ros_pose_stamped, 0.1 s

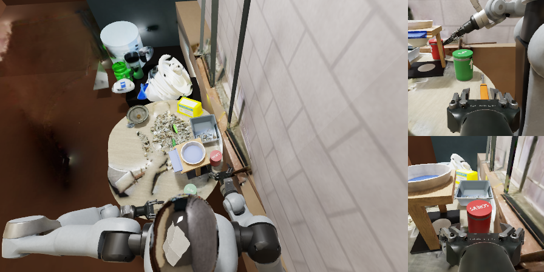R 402 -129 90, 85 17 -50, 20 -98 0, 93. L 170 155 59, 18 -89 -42, -98 -20 0, 50. Camera -13 -34 1281, 45 -1 -89, -2 -100 1
right_pose: {position: {x: 0.4022, y: -0.1292, z: 0.0899}, orientation: {x: -0.863, y: -0.086, z: -0.495, w: 0.051}}
right_gripper: {position: 0.0932}
left_pose: {position: {x: 0.1696, y: 0.1555, z: 0.0588}, orientation: {x: 0.651, y: -0.533, z: 0.418, w: 0.343}}
left_gripper: {position: 0.0502}

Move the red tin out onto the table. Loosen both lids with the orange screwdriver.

right_pose: {position: {x: 0.4021, y: -0.1291, z: 0.0897}, orientation: {x: -0.863, y: -0.087, z: -0.495, w: 0.051}}
right_gripper: {position: 0.0940}
left_pose: {position: {x: 0.1624, y: 0.1606, z: 0.0519}, orientation: {x: 0.651, y: -0.537, z: 0.414, w: 0.342}}
left_gripper: {position: 0.0503}
